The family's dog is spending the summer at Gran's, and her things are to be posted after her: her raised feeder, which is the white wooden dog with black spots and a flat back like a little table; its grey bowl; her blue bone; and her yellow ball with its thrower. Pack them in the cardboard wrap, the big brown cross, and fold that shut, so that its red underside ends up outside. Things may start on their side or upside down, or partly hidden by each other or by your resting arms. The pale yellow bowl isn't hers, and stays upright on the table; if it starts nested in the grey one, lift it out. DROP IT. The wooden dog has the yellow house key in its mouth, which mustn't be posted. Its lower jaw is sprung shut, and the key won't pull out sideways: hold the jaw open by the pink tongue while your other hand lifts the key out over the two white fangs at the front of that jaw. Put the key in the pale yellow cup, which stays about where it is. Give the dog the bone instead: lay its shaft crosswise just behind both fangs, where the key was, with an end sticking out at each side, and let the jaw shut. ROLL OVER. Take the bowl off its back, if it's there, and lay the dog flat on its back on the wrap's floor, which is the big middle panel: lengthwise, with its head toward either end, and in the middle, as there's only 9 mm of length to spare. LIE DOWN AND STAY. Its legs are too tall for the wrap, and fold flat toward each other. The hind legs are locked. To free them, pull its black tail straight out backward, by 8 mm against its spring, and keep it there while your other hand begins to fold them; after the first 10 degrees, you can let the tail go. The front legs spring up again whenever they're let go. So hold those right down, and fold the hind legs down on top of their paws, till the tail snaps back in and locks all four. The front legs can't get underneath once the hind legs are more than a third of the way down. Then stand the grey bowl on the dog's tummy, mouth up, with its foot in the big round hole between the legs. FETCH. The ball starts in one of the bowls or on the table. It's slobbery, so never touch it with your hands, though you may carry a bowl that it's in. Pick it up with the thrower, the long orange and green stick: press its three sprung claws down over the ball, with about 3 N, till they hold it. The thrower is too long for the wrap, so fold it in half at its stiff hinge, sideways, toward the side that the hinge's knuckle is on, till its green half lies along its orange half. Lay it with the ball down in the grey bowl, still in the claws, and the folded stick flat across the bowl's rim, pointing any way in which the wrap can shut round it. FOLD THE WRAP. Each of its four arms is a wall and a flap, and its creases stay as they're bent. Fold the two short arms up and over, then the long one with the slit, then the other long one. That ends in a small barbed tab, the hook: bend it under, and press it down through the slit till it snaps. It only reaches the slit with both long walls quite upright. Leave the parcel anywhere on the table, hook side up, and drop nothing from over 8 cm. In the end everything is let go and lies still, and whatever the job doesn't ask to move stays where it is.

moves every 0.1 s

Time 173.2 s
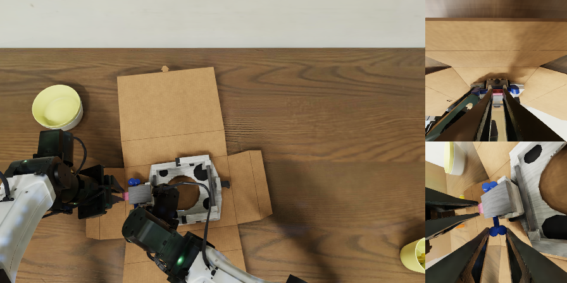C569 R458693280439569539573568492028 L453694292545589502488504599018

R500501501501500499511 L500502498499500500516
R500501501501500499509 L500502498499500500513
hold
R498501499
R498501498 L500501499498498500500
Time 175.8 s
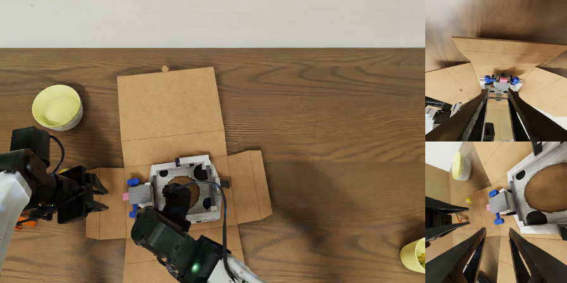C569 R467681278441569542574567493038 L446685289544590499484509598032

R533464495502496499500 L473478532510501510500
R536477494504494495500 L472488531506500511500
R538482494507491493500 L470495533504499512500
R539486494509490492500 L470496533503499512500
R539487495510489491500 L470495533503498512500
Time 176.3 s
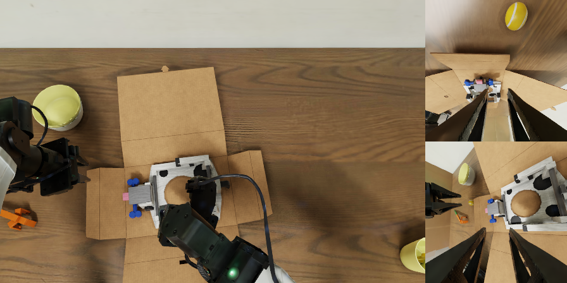C569 R481671278444570544579562502038 L435680303532594507481499598032

R540487495510488490500 L469494534504498513500
R539488495510488490500 L470494533504497513500
R538487495510488490500 L469494533503496512492
R538488494510487490500 L468494534503496512492
R538490494510488490500 L468495533503496512500
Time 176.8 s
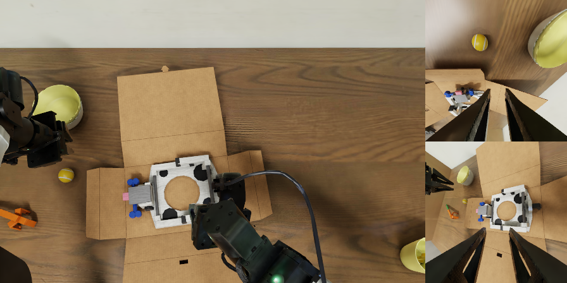C569 R495665279448571548585551517038 L425679317520597512479493597025

R538490493510487490500 L468495533503496513500
R538490493510487489500 L468494533503495513500
R536491493510487490500 L469494533503495513500
R536490493511486489500 L471503529502496511500
R538491492510485489500 L473512525502496510500
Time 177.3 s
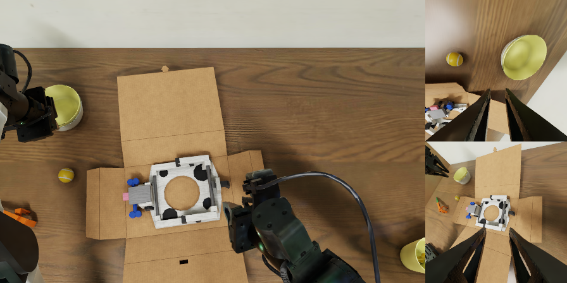C569 R513659280453571553588534533038 L413679331504599516475486596025

R534492492509486490500 L477516520501497509500
R532492492510485490500 L484510513501498507500
R531494491509485489500 L490501509502499505500
R529495491509486490500 L493495507503499503500
R516497491506487493500 L494494507504499503500
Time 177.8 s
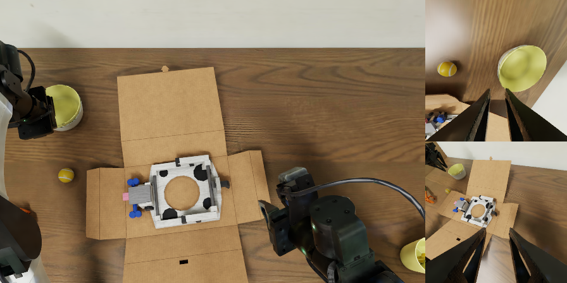C569 R529653280457569558588516546038 L409683334499599514474486595025

R512499490505488495500 L495495507503500502500
R511500490503489496500 L495496505503500502500
R512498491504491496500 L496496504
R508498491503491497500 L496497504
R506498492503492498500 L496497503
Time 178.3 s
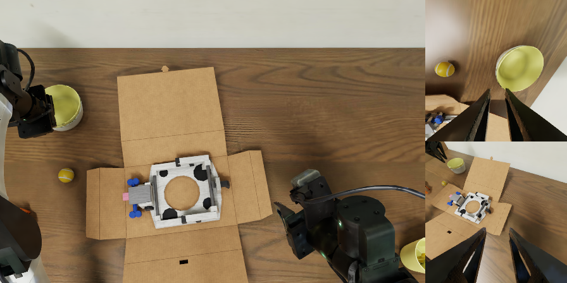C569 R534652279458570558585507552038 L409683335499599515474485595025

R504497493502493499500 L496497503
R504496493502493500500 L496497503
R503495493502494500500 L496497503
R503493494503494500500 L496497503
R500492494503495501500 L497497501
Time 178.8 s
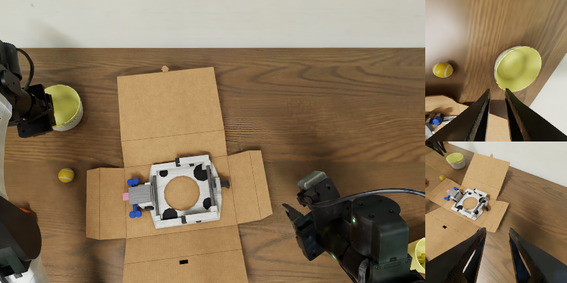C569 R538653279459570558583502556038 L408683335498599516473484595025

R498493494503495502500 L498497500
R496493494502496503500 L499498501
R496494494501497503500 L498498501
R496495495500497503500 L499498501
R496496495500498503500 L499497501
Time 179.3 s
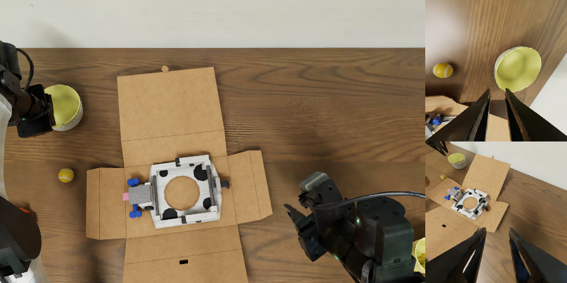C569 R539652279458570558582501558038 L408683335498599516473484595025

R496495495500498503500 L499497501
R496495495500498503500 L499497501
R496495495500498503500 L499497501
R496495495501498503500 L499497501
R496495496501498503500 L499497501
R496495495500498503500 L499497501
R496495495500498503500 L499498501
R496495496501498503500 L499498501
R496495496501498503500 L500498500
R496495495500498503500 L500498500
R496495495500498503500
R496495496500498503500 L500498500
R496495495501498503500 L500498500
R496495495501498503500 L500498500
R496495495500498503500
R496496495500498503500
R496496496500498503500 L499508501
R496496496500498503500 L498516503
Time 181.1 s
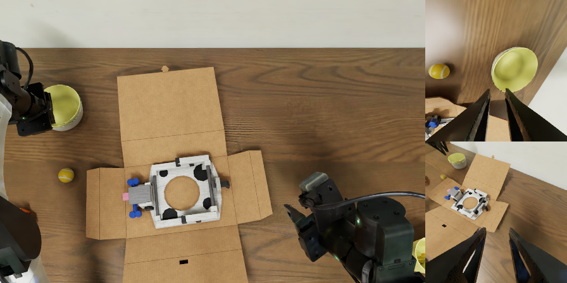C569 R539652279458570558582501558038 L407683337497598519474481594025

R496496495500498503500 L498522500
R496496495500498503500 L499524496496500499500
R496496496500498503500 L500525495496500499500
R496496496500498503500 L501526495496500499500
R496496496500498503500 L501526494495500499500
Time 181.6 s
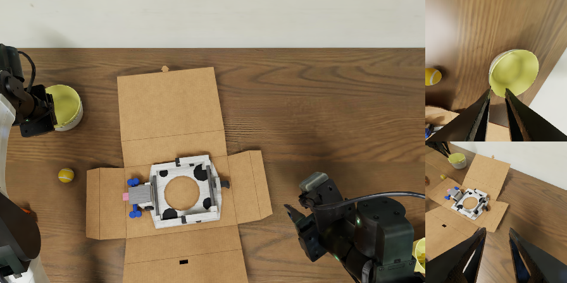C569 R539652279458570558582501558038 L406687338496598521473479594025

R496495496500498503500 L501524494495500499500
R496496496500498503500 L502525495495501499500
R497496496 L502527494495501499500
R498496496 L502528493495500498500
R498496496 L502525493494500498500
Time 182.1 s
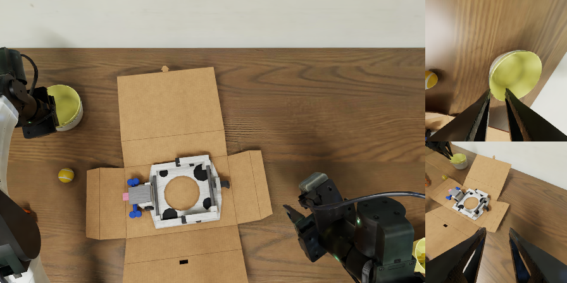C569 R538652278457570558581502558038 L406689339496598521473478594025

R498496497 L502522493494501498500
R498496497 L502520494495501499500
R498496497 L502518494495501499500
R498496497 L502517494495500499500
R498496497 L502517494495500499500
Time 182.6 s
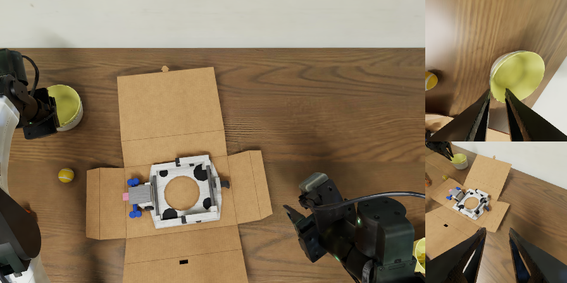C569 R538652278457570557581502559038 L406690339496598521473479594025

R498496497 L502517494495501499500
R498496498 L503517494496501498500
R499498499 L503517494496501498500
L503517494495501498500
L503516494495501498500
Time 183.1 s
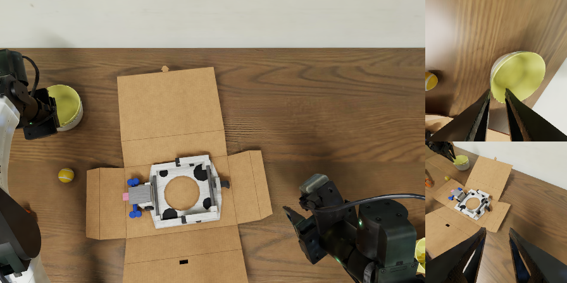C569 R538651278455569557581503559038 L406690338495598520473479594025

L503516494496501498500
L503516495496501498500
L503516494496501498500
L503516494496501498500
L503516494496501498500
L503516495496501498500
L503516495496501498500
L502514495496500498500
L502514495496500498500
L502514496496500499500
L503514496496501499500
L503513496496501499500
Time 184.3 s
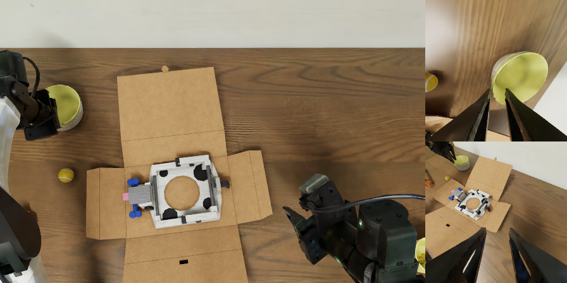C569 R538651278455569557580503559038 L406691338496598520473480594025

L503513496497501499500
L503512496497500499500
L503512496496500499500
L503511496497500499500
L503511496497500499500
L503511496497500499500
L503511496497500499500
L503511496497500499500
L503510496497500499500
L502511496497500499500
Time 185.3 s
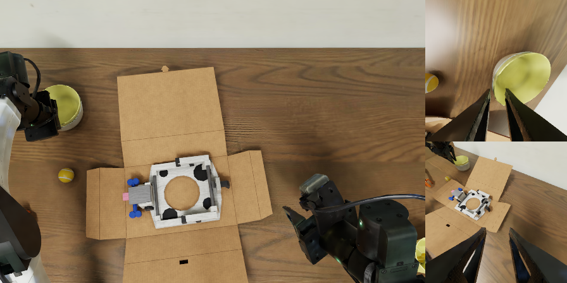C569 R538651278455569557580503559038 L406692338496598519473480594025

L502509497497500499500
L502509497497500499500
L502509498
L502508498
L502508498
L502506498
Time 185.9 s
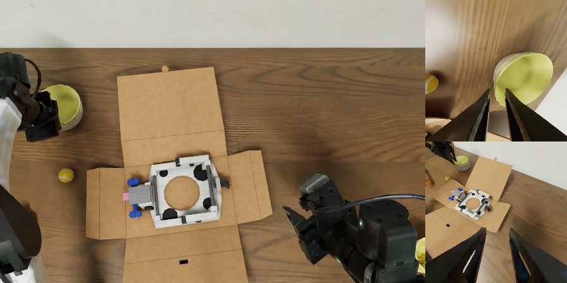C569 R538651278455569557580503559038 L406693337496598518473481594025

L502506498
L502506498
L502506498
L502506498
L502506498
L502505498
L502503500
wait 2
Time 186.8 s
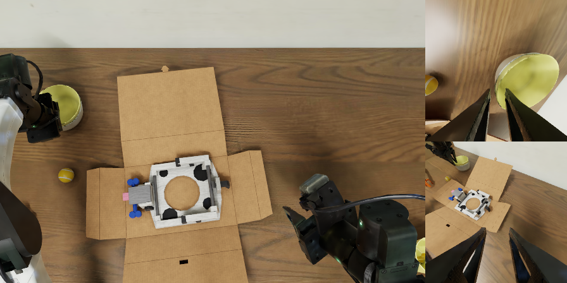C569 R538651278455569557580503559038 L406695337496598517473483595025

hold
L501499501500501500494
L501499501501501500494
L501498502501500500488
L501498500500500500490
L501499500500500500492
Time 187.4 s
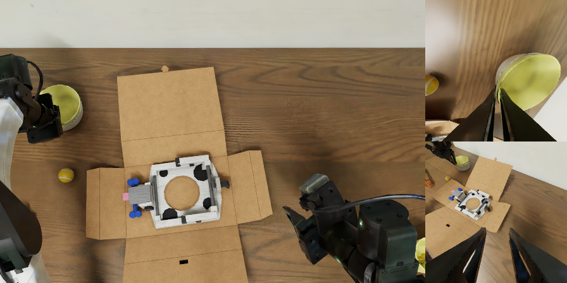C569 R538651278455569557580503559038 L406695337497599517473483595008

L501498501501500500494
L501498501501501500495
L501498500
L501498501
L501498501
L501498501500500500504
L501498501
L501498502
L501498502
L501498502
L501498502
L501498502
L501498502
L501498502
L500498502
L500498502
L501498502
L501498502
L500485502504501501500
L500472503507501502500
L500460502509501502500
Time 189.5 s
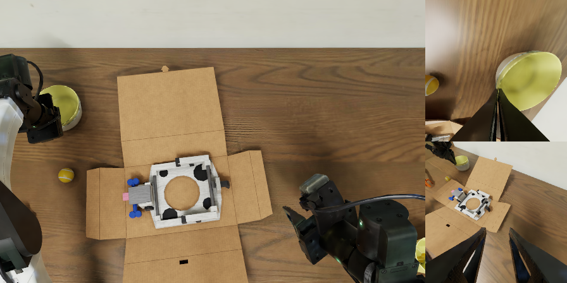C569 R538651278455569557580503559038 L406694337496599517473483595003

L500447503512500503500
L489445498513498503500
L479450493512496503500
L467468486508492502500
L459481482505491501500
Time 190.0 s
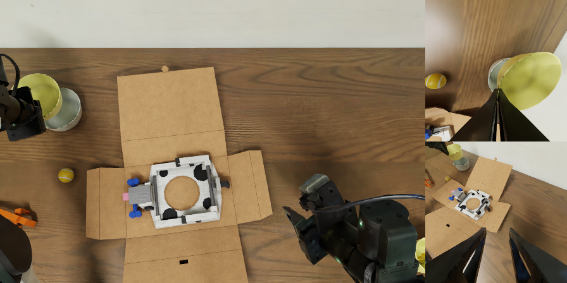C569 R538651278455569557580503559038 L399682335492596526469473591003

L462488482503491501500
L463488483503491501500
L463488484504491501500
L464489484503492501500
L465493484503492501500
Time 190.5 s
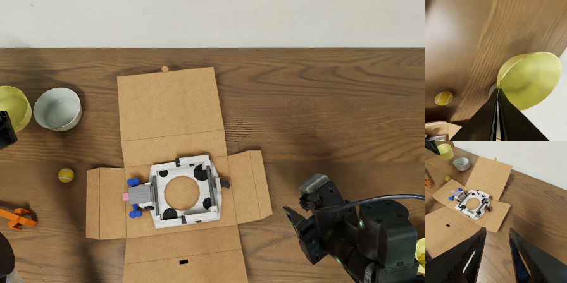C569 R538651278455569557580503559038 L383682328489597524457474586003

L470497487502493501500
L475500489501494500500
L480501492501496500500
L487506496
L492509499500499500500
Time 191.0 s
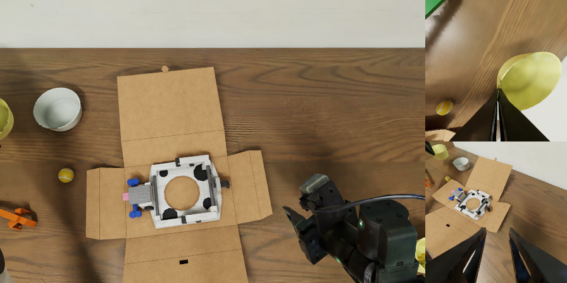C569 R538651278455569557580503559038 L374683324488597523451474583003

L496511500
L497513499499500499500
L497512498
L498512498499500499500
L497511498
